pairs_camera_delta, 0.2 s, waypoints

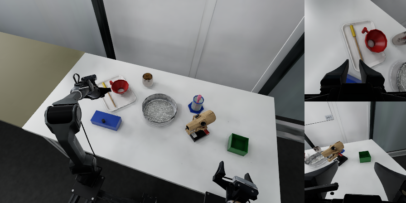R 329 278 720, 33 -59 74, 91 41 -7, 100. L -298 -35 1031, 6 14 99, 97 -24 -2, 29. Camera 928, -1 -58 -82

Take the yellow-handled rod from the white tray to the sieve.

L: position x=-10 y=-27 z=+31 rotation rx=-3.5 ry=-1.9 rz=-5.4 grip=-1
